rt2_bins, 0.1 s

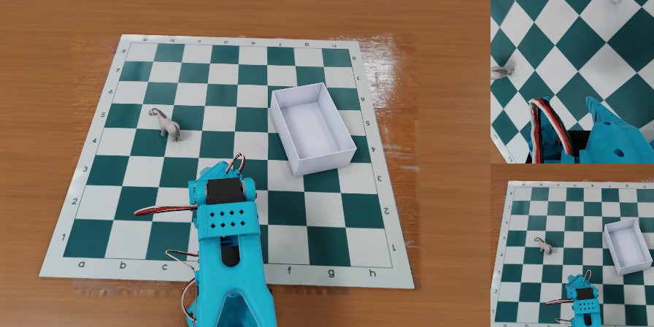R 135 29 63, 44 9 -89, -62 -69 -37, 39. Camera -82 -14 476, 54 3 -84, 7 -100 2

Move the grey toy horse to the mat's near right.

0 131 128 131 133 132 116 169
